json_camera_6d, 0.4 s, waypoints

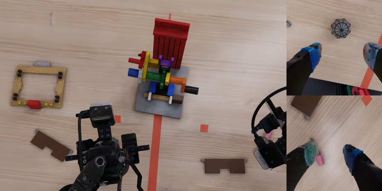R 258 97 843, -39 21 90, -53 -85 -3, 33. L -72 113 826, -3 0 100, 99 -14 3, 52. Camera 909, 0 -33 -94
{"right": {"position": [0.258, 0.097, 0.843], "rotation": [-0.752, 0.489, -0.441, -0.533, -0.846, -0.028], "gripper": 0.033}, "left": {"position": [-0.072, 0.113, 0.826], "rotation": [-0.142, -0.990, -0.007, 0.989, -0.142, 0.029], "gripper": 0.052}}

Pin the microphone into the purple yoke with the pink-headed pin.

{"right": {"position": [0.307, 0.072, 0.869], "rotation": [-0.633, 0.734, -0.246, -0.774, -0.598, 0.208], "gripper": 0.034}, "left": {"position": [-0.069, 0.107, 0.833], "rotation": [-0.211, -0.975, 0.068, 0.976, -0.206, 0.068], "gripper": 0.053}}
